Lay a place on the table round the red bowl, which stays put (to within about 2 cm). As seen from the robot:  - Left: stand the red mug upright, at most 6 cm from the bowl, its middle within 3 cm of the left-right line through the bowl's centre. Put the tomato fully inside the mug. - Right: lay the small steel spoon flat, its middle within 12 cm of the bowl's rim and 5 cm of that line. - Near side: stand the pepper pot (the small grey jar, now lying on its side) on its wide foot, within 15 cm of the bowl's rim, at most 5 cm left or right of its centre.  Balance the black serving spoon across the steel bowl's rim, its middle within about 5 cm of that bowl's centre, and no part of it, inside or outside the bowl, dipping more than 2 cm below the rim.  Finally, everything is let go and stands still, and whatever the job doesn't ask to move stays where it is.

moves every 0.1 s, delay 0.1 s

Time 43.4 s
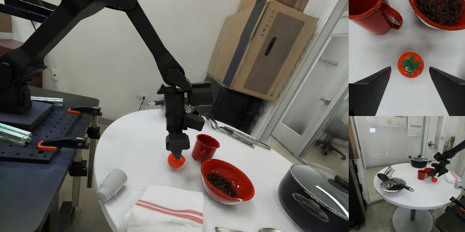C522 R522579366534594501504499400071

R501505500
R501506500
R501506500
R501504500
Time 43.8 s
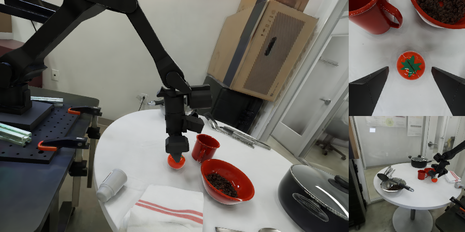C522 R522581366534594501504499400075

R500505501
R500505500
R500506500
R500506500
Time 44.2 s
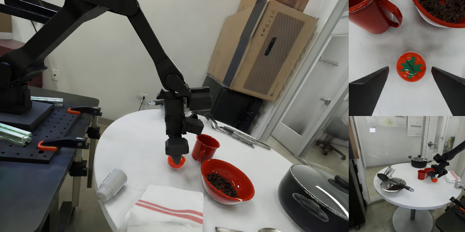C522 R522583366534594501504499400075

R500505500
R501503501
hold
hold
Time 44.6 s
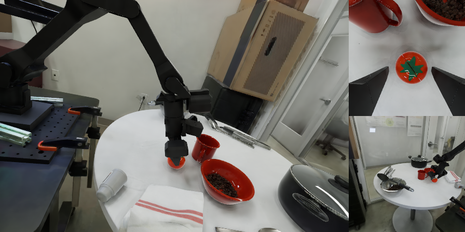C522 R522584366534594501504499400075

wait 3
R500500500501500500495
R500500500501500500495
R500500500500500500492
R500500500500500500492
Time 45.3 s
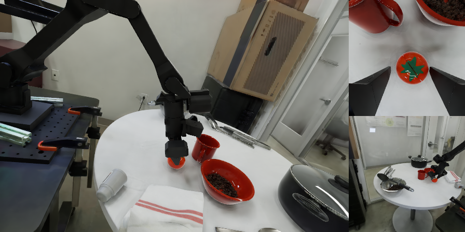C522 R523584366534594501504500400067

R500500499500500500492
R500500500500500500492
R500500500500500500492
R499500499500501500492
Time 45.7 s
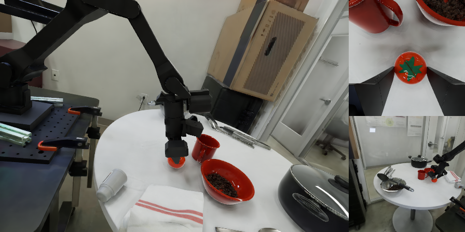C522 R523584366534594501504500400054

R500500500500500500492
R500500500500500500492
R500499500500500500492
R500499501500500500495
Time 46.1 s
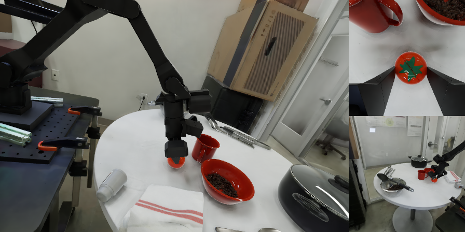C522 R522584366534594501504500400050

R500500500500500500495
R500494500500500500506
R500488500
R500490500
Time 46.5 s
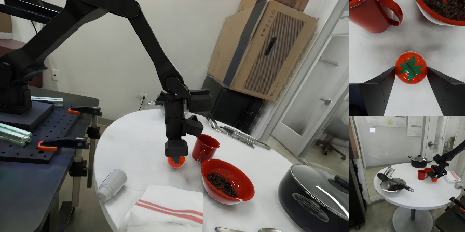C522 R522583366533594501504500400050

R500496500
hold
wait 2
R503496501
R512483505500499499500
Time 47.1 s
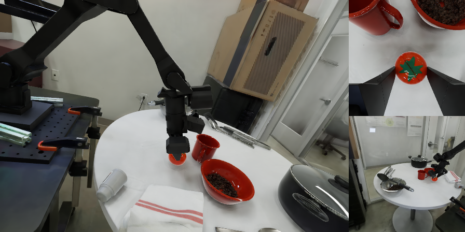C522 R523581366534594501504500400050

R522469509500498497500
R526458512500497496500
R524454513500497496500
R518459513501498497500
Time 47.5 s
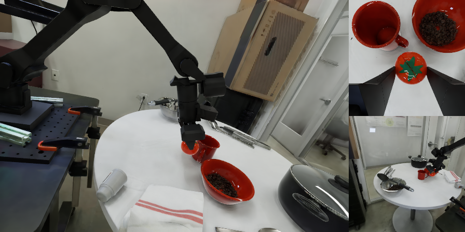C522 R531568370537593502506500400050

R510473509
R503490503
hold
hold
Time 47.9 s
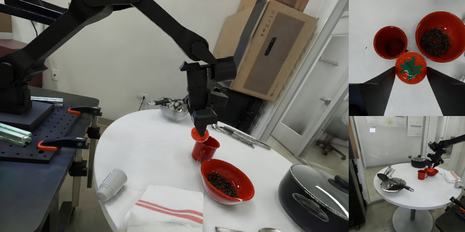C522 R535559372539592503508500400050

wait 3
R506500504500499499500
R519501514500497496500
R533500527500495493500
R539501534501494492500
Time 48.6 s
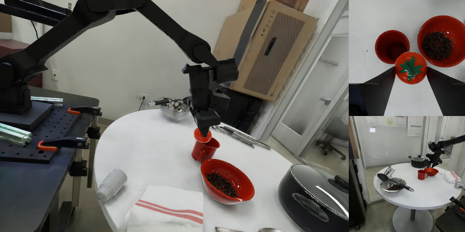C522 R540560376542591504510500400050

R535500533501494492500
R522501524501496495500
R509500510
R502500502
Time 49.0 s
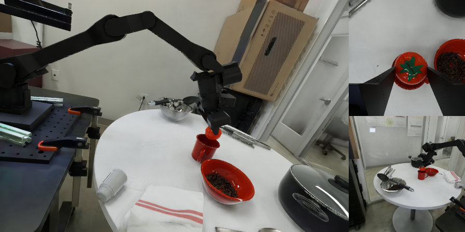C522 R551561387548587508517500401050

hold
hold
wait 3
R500505500
R500509500499499501500
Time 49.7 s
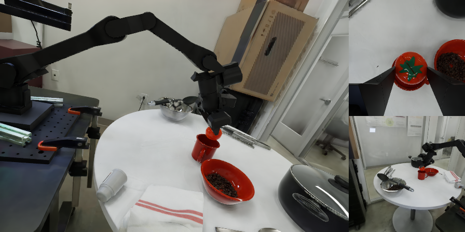C522 R551561387549587508516500401050

R500513500
R501509500500500502500
R500510500
R500508500
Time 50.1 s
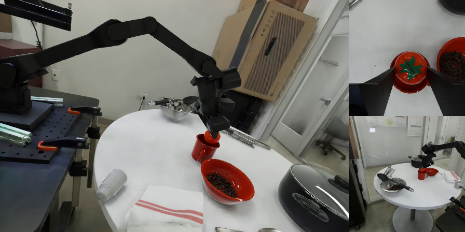C522 R551565387547588508517500401050

R499507500499500501500
R500506499
R500506499
R500506499500500501500
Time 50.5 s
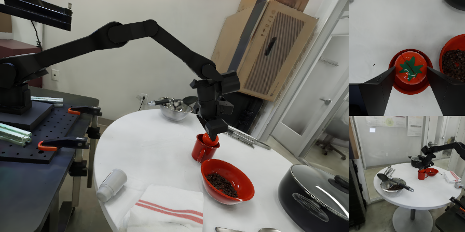C522 R551568387546589508517500402050

R501506500
R500505500
R500504500500500501500
R500505500
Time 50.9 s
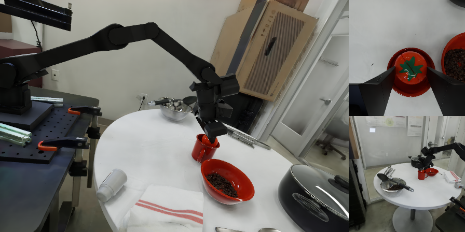C522 R551570387545589508517500402050

R501504500
R501505499
R500505499500500501500
R500505500
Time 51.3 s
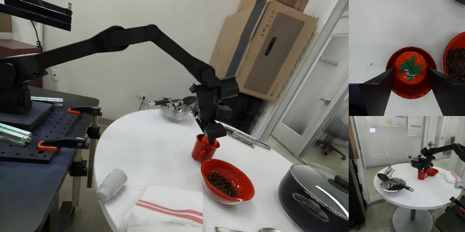C522 R551572387544589508517500401050

R500504500
R500504500500500501500
R500504500
hold
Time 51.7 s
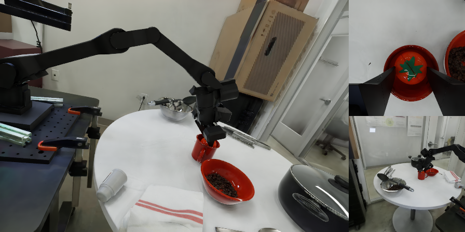C522 R551574387543590508517500401050

hold
hold
hold
R500500500500501500514
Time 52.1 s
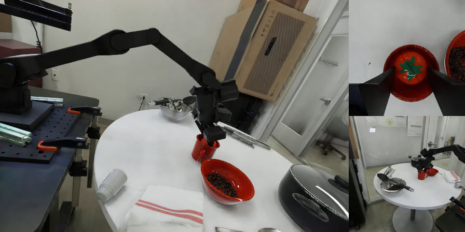C522 R551574387542590508517500401050

R500500500500500500507
R500495500500500499500
R500490500
R499487499500500498500
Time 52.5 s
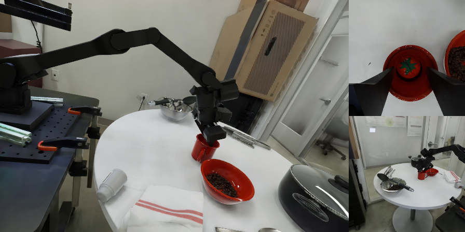C522 R551573387543590508517500401055

R499485499
R498487498500500498500
R499487499
R498489499
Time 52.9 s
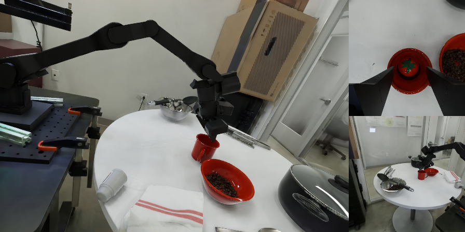C522 R550567387545589508517500402055

R498489498
R498492499
R499498499
hold
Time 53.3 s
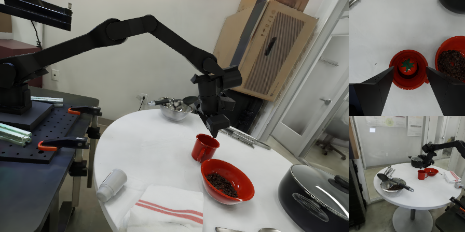C522 R550564386546589508517500402055

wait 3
R499501496501502501500
R495504485503507503500
R489507471507514506500
R482512456510521510500
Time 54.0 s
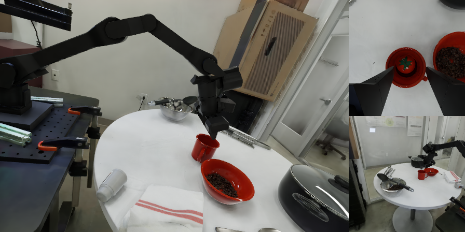C522 R549565382544590508512503401055

R475514447513526512500
R466515440515532514500
R458515437516536516500
R450515438518540517500
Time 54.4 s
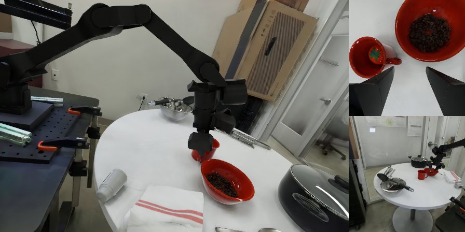C522 R538570361531595509471519406055

R444514442519543517500
R439512447519544517500
R437510455519544517500
R437508464519543517500
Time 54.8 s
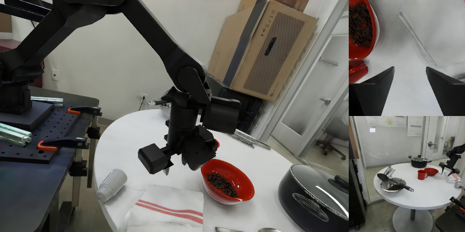C522 R515575338517597519420525446055

R440506472518541517500
R446503480516538515500
R453501486514533513500
R462501491512527511500
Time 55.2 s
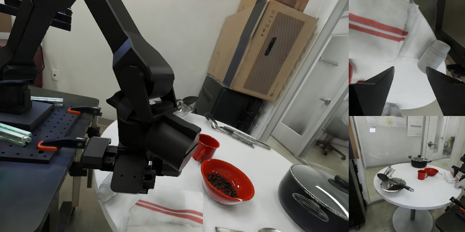C522 R492576327511594534401511502055

R472500495509520508500
R484500498505512505500
R494500500502505502500
hold
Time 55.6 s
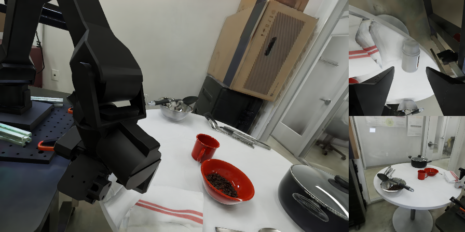C522 R482576325511591541404500527055

hold
hold
hold
R500505501500500500511
R500509501500500500511
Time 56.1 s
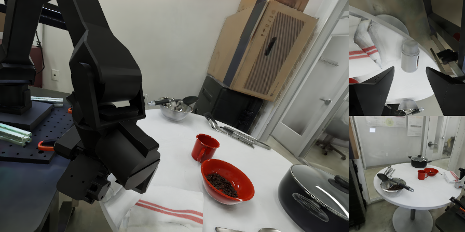C522 R482577325511591541404500527058

R500508500
R500508500
R501508501
R501508502
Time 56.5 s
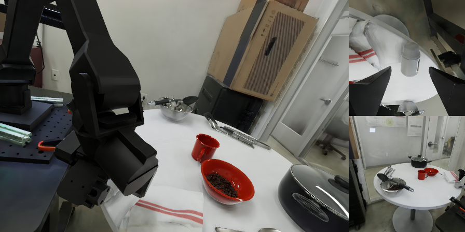C522 R482580325511591541404500527066

R501507501
R500507501
R500507501
R500506501
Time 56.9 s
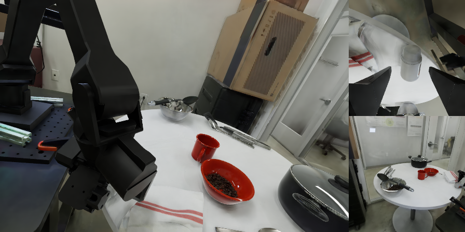C522 R482583326511591541404500527066

R500505501
R500505500
R501505500
R501504501
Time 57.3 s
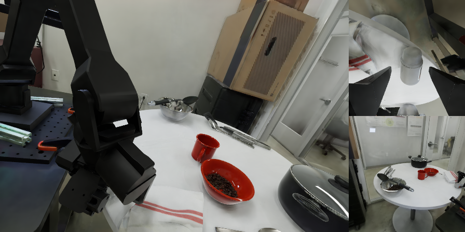C522 R483585326511591541404500527066

R500504501
R499504501
R499505501
R500505500
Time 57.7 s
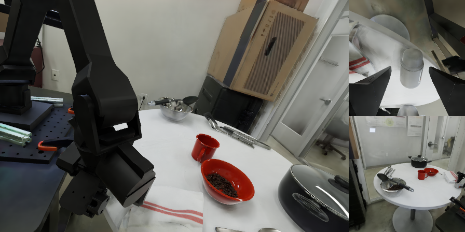C522 R483586327511591541404500527066

R501505501
R501505501
R501503501
R499501500
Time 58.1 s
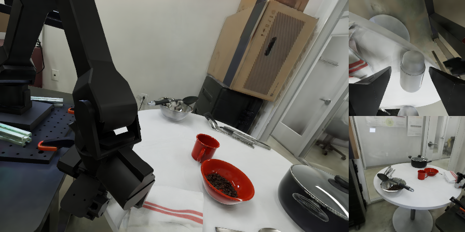C522 R483588327511591541404500527066

hold
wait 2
R500500500500500500495
R500500500500500500495
R500500500500500500490
